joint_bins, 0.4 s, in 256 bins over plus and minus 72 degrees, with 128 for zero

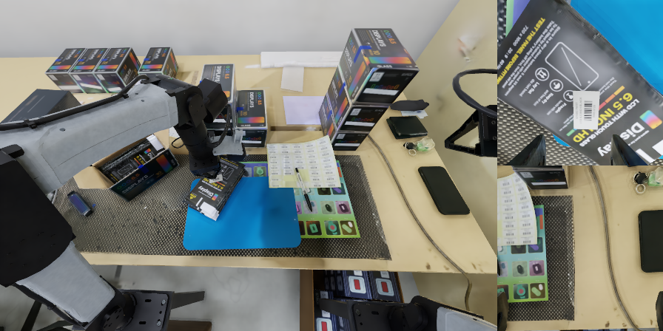R joints -14 78 97 -84 -6 -12, 274 -358 297, 44 1 -90, -1 -100 -1, 98. L joints -27 111 91 -68 4 49, 329 135 97, 1 -7 -100, -97 -24 1, 42. Camera 61 11 560, 52 4 -85, 4 -100 -2

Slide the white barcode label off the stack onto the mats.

128 128 128 128 128 128 255 128 128 128 128 128 128 110
